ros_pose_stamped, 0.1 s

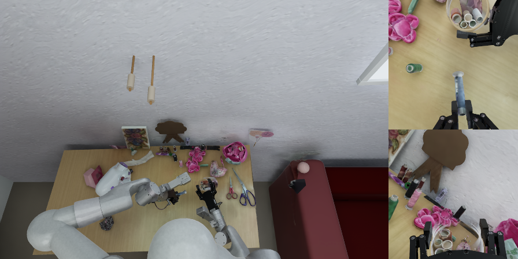R 379 -73 119, 95 31 4, 23 -79 57, 66. L 331 63 142, 20 -38 -90, -88 -48 1, 11. Camera 43 -19 1314, 48 -1 -88, -5 -100 -1
right_pose: {position: {x: 0.3793, y: -0.0731, z: 0.1189}, orientation: {x: 0.622, y: 0.308, z: 0.712, w: 0.104}}
right_gripper: {position: 0.0658}
left_pose: {position: {x: 0.3308, y: 0.0628, z: 0.1420}, orientation: {x: 0.841, y: -0.495, z: 0.186, w: 0.116}}
left_gripper: {position: 0.0106}

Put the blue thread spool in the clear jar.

right_pose: {position: {x: 0.3794, y: -0.0731, z: 0.1190}, orientation: {x: 0.622, y: 0.308, z: 0.712, w: 0.104}}
right_gripper: {position: 0.0445}
left_pose: {position: {x: 0.3516, y: 0.0167, z: 0.1754}, orientation: {x: 0.842, y: -0.515, z: 0.140, w: 0.075}}
left_gripper: {position: 0.0000}
